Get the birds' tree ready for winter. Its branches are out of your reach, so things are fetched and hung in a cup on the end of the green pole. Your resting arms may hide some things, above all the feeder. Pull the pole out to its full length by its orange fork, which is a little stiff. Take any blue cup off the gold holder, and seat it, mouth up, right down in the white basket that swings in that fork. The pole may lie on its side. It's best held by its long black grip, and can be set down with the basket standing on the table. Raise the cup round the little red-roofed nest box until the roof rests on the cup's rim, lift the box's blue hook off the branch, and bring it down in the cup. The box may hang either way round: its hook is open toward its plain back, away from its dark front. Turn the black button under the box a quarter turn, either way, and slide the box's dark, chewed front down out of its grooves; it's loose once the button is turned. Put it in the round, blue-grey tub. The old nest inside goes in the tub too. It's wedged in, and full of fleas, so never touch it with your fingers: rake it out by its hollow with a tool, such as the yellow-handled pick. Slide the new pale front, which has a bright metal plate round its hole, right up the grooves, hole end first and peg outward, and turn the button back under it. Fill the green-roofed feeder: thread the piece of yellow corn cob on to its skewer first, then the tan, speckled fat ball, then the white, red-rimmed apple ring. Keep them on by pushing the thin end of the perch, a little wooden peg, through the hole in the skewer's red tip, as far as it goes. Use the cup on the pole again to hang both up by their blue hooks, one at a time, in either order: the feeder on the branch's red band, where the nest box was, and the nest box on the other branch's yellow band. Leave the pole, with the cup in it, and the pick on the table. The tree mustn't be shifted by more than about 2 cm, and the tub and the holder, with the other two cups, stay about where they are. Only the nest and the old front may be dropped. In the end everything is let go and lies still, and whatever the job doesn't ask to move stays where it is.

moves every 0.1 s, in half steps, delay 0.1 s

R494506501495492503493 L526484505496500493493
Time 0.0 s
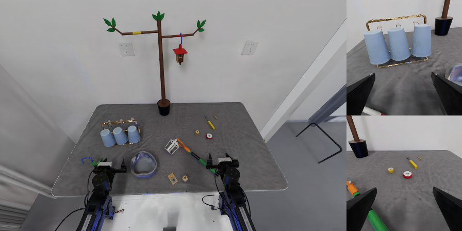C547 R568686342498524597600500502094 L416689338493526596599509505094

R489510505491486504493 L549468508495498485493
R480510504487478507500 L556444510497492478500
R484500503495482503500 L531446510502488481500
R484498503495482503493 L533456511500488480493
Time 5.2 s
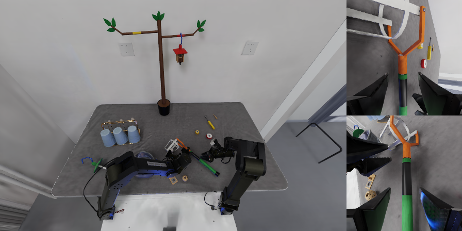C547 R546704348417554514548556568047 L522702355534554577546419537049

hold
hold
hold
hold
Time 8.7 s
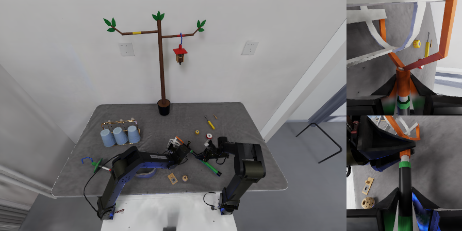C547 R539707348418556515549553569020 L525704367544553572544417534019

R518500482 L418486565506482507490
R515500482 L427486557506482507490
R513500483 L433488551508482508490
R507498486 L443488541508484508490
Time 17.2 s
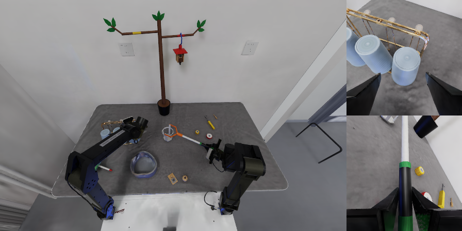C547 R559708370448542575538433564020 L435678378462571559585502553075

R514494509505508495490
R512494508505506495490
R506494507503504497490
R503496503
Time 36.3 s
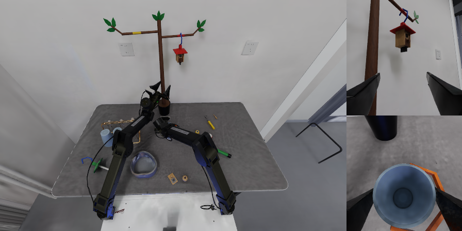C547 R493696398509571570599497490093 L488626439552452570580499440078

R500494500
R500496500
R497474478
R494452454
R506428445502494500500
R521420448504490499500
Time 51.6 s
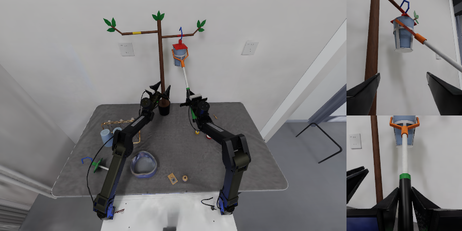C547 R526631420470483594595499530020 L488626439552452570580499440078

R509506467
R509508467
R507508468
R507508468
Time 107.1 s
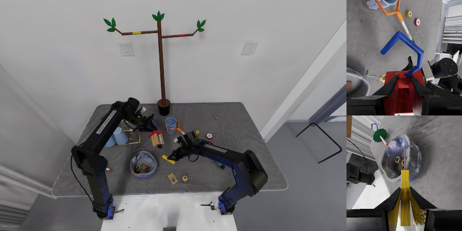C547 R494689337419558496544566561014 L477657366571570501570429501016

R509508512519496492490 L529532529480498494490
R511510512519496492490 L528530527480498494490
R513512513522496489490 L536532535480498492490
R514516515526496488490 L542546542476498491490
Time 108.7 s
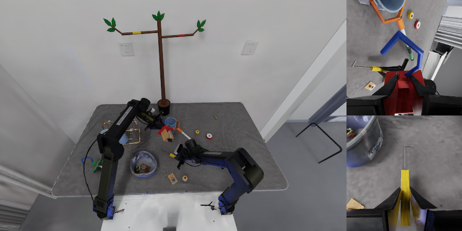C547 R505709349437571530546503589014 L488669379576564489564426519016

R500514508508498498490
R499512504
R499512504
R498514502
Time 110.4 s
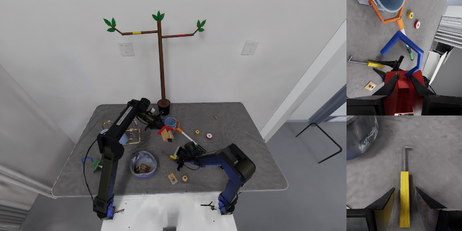C547 R504715350437570533546499589033 L488669379576564489564426519016

hold
R511472494
R520442489
R517424484503490493500
R510424481505480485500
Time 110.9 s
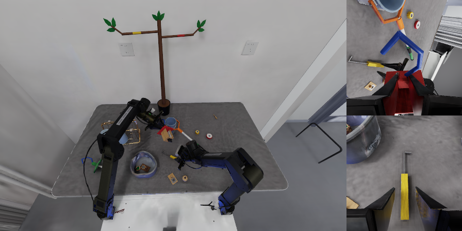C547 R506707349436570533545498589033 L488669379576564489564426519016

R505428478505470478500
R501430475507466474500
R498438474507464474500
R501440475507464474500
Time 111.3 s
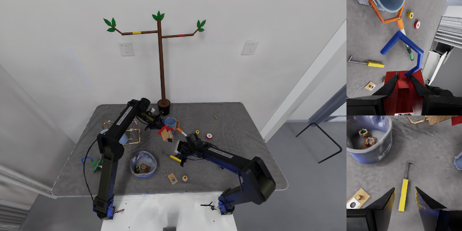C547 R506692347439575527528489595033 L488669379576564489564426519016

R503450477507464474500
R501456477507462476500
R501468477507460476500
R502472479507460478500
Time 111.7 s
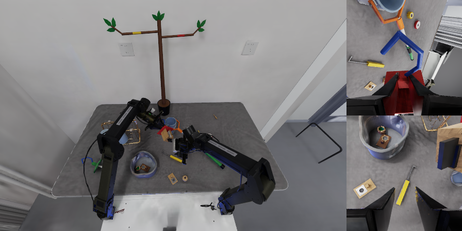C547 R505681344444581518504481598033 L488669379576564489564426519016

R502478479506460480500
R500482480506460480500
R500486480506460480500
R500488480506460480500
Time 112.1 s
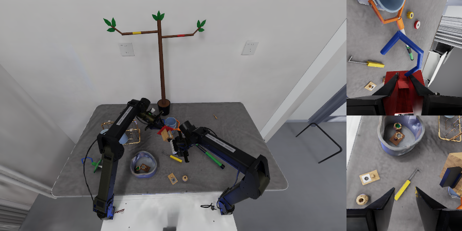C547 R504676342451586509478478595033 L488669379576564489564426519016

R502492479506460480500
R502496479504458481500
R502498479504458483500
R502498479502458483500
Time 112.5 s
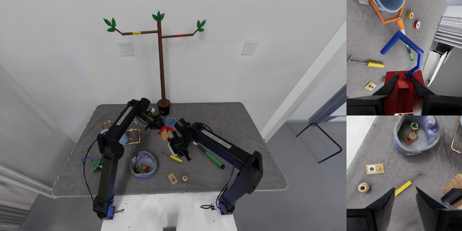C547 R503674339459591501452477585033 L488669379576564489564426519016

R500498480503458485500
R500500480501458485500
R502502479501456485500
R502504479500456484500
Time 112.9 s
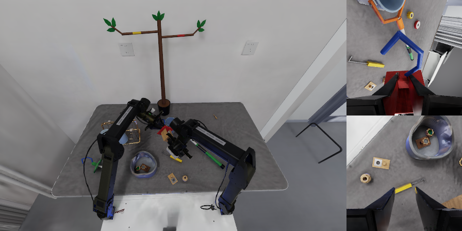C547 R501674337466594494431480569033 L488669379576564489564426519016

R504504479499456486500
R504506479499458486500
R504508479497458486500
R501508477497456486500
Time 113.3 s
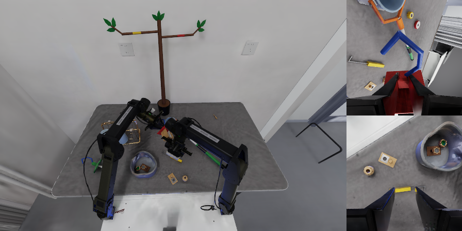C547 R500674334475596487414484548033 L488669379576564489564426519016

R504510479497456486500
R505512478495456487500
R505518478495456487500
R505520478493456487500
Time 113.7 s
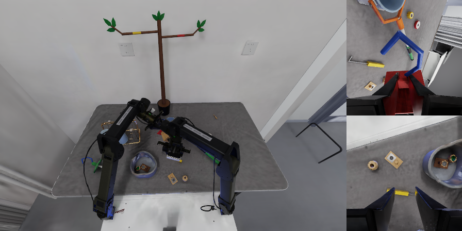C547 R499676332485597482403490524033 L488669379576564489564426519016

R505524478494456489500
R506530480494456489500
R505536478494456489500
R505542478491456488500
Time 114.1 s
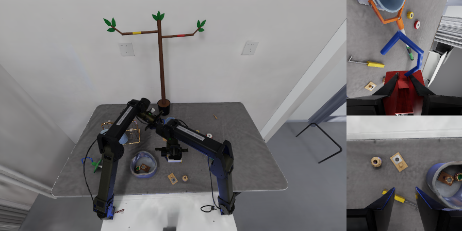C547 R498681330495597477400494497033 L488669379576564489564426519016

R506550480491456488500
R506558480489456488500
R506560482490458490500
R505554485490464492500
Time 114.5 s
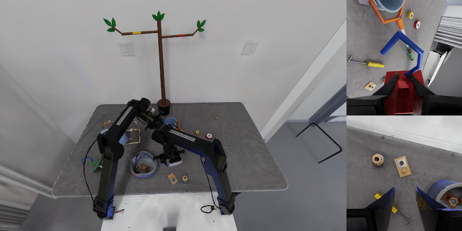C547 R497691327506596473404498471033 L488669379576564489564426519016

R505544487492470493500
R508524490494482493500
R510520490494484493500
R510520490494486493500
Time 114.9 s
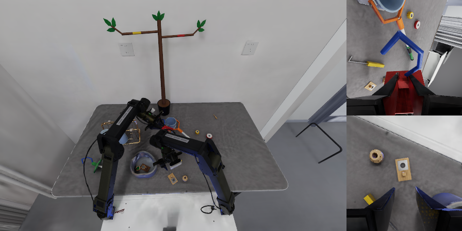C547 R496698326512595471410498457033 L488669379576564489564426519016

R510522490494486493500
R510520490494488493500
R510518492494488493500
R510516490496488491500
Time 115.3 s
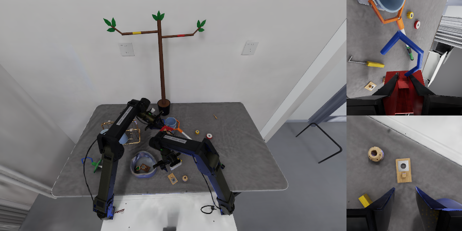C547 R496701325514595471413498451033 L488669379576564489564426519016

R510516490496488491500
R510514490496490493500
R511508494497494495500
R513502495496496493500
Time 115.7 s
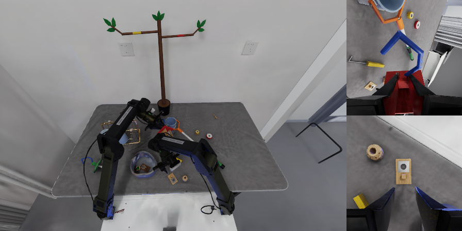C547 R496704325517594471416498446033 L488669379576564489564426519016

R513500493496498493500
R515500493496498493500
R515498493496500493500
R511500494497500495500
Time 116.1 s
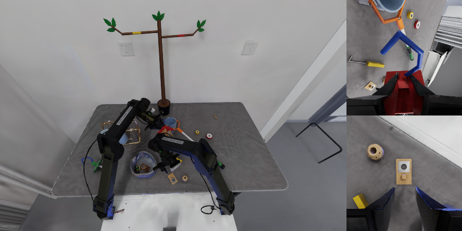C547 R496704325517594471417498445033 L488669379576564489564426519016

R507500496
R504500499
hold
hold
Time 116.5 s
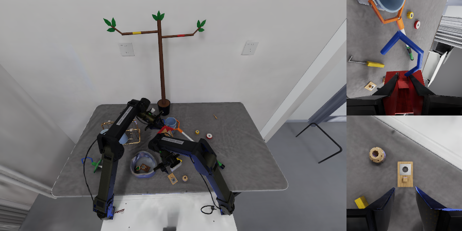C547 R497704324520593470417500445033 L488669379576564489564426519016

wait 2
R503518493500500500496
R504532489
R502534489
R495520495
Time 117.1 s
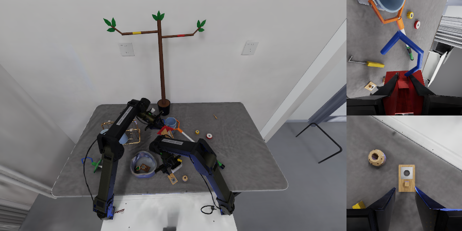C547 R499708322521593469417500445030 L488669379576564489564426519016

R495516495
R495516495
R497516495
R497514495
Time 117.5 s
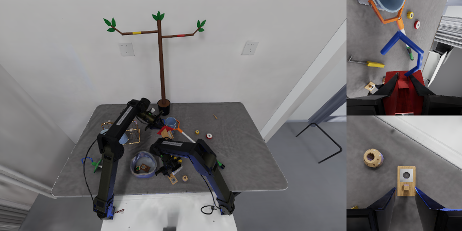C547 R499712321521593469417500444030 L488669379576564489564426519016

R497514495
R495514495
R495514495
R495510495500500502470
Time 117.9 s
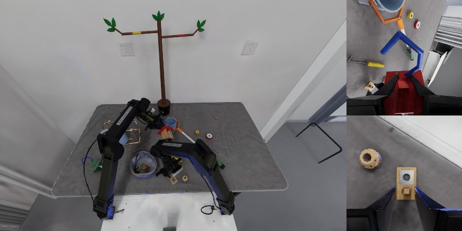C547 R500714321521593470417500444030 L488669379576564489564426519016

R495504497500500502470
R495502497500502502483
R496500499500502502492
R496500499500502502492
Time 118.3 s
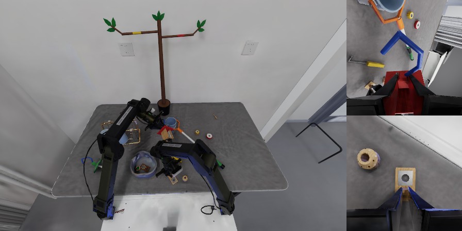C547 R499715320521593470417500444008 L488669379576564489564426519016

R496500499500500502492
R496500499
R496502499
R496502499
R496500499
R496500499
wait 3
R498468500500504500492
R498436500500508500492
R507422503502522500493
R517430502501534496493
R517440504501542494493
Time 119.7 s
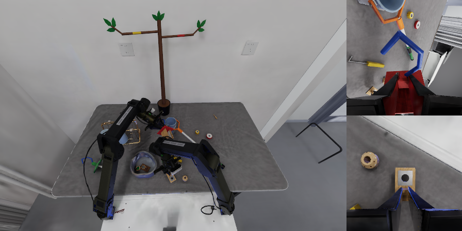C547 R497705320515594470413498451008 L488669379576564489564426519016

R516442507501544496493
R516442507501546496493
R513442505501546496493
R513446505501546496493
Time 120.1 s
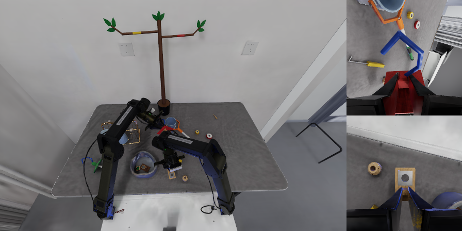C547 R498695322507595469403499477008 L488669379576564489564426519016

R513448505501546496493
R514452507500546498493
R514454507498546498493
R511456506498546498493
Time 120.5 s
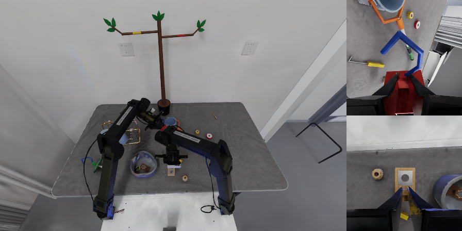C547 R499687323498595469400499505008 L488669379576564489564426519016

R511458506497546497493
R511462506495546497493
R511464506494546499493
R510466506494546499493
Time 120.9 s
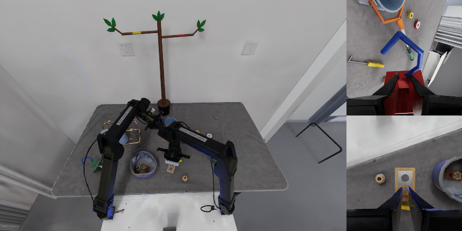C547 R500680325489595470405499532008 L488669379576564489564426519016

R510466506494546501493
R508468507494546501493
R508470507494544501493
R506474509494544501493
